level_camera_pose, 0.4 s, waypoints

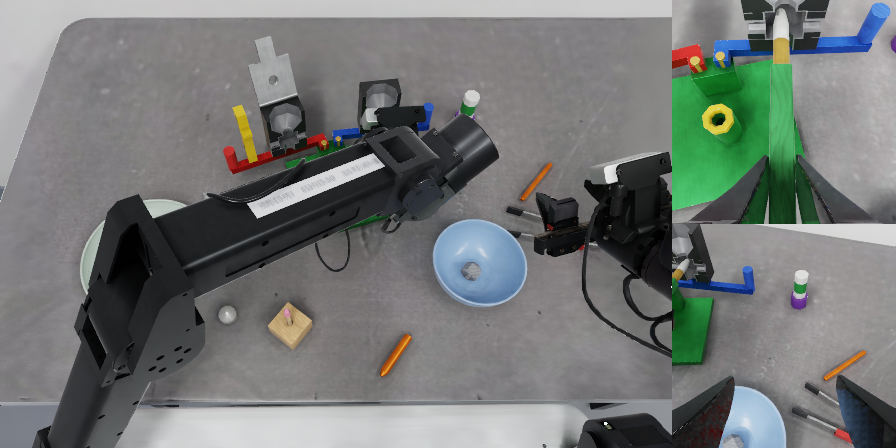R 272 493 296, -21 57 80, 96 -1 26, 60. L 74 579 378, -4 77 64, 100 -2 9, 14. Camera 713, 0 89 46, 100 0 0
R568623324479557580596499526060 L519645345496577564600498509014

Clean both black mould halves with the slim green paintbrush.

R568623324479557579596499526060 L519646344497578563600498507000
